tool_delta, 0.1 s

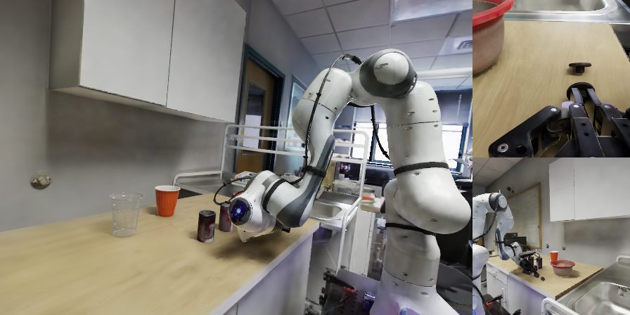R 190 294 847, 49 37 79, 85 2 -53, 12. Camera 464, 1 6 100, 100 -9 0

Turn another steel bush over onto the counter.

R486507459497499499534
